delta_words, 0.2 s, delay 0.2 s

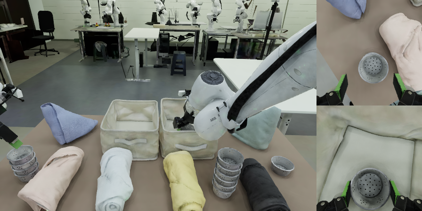R 134 513 726, -11 87 48, 97 -1 23, 74. L -458 405 495, 18 94 29, 85 0 -53, 87. Camera 562, 1 48 88, 100 -2 0

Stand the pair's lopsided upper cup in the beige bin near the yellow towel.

R down 5 away 1 tipleft 1 open 13 L right 0
